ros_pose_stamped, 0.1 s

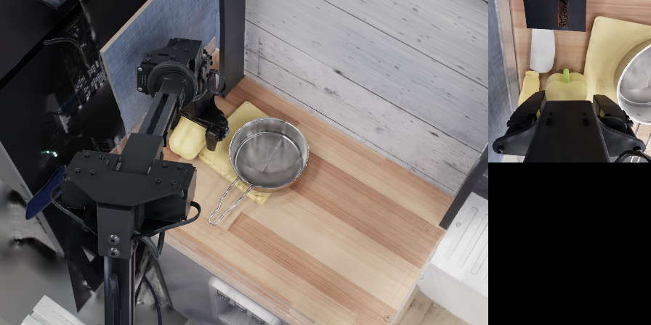R 346 183 33, -1 0 -100, 7 -100 0, 51. Camera -4 -140 866, 37 26 -89, 58 -82 0
pose: {position: {x: 0.3460, y: 0.1832, z: 0.0335}, orientation: {x: 0.999, y: 0.033, z: -0.004, w: 0.001}}
gripper: {position: 0.0505}

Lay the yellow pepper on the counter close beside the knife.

pose: {position: {x: 0.3473, y: 0.1848, z: 0.0625}, orientation: {x: 0.999, y: 0.036, z: 0.001, w: -0.001}}
gripper: {position: 0.0510}
